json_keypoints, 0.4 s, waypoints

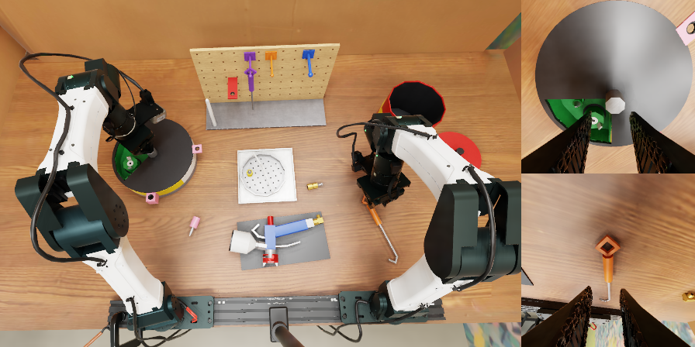R 243 -264 64, -34 -13 -93, 35 -94 0, 31. L 403 328 107, 1 -4 -100, -65 -76 2, 42. Camera 68 26 801, 34 0 -94, -3 -100 -1
{"right": {"points": [283.9, -249.3, 175.7, 233.9, -240.5, 64.1, 251.8, -288.3, 63.9]}, "left": {"points": [401.0, 333.0, 227.3, 382.6, 304.6, 108.1, 422.7, 351.9, 106.7]}}

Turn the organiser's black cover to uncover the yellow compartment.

{"right": {"points": [283.8, -249.5, 175.9, 233.8, -240.6, 64.1, 252.0, -288.7, 64.0]}, "left": {"points": [400.9, 322.6, 224.4, 379.9, 297.1, 104.9, 420.4, 344.9, 104.0]}}
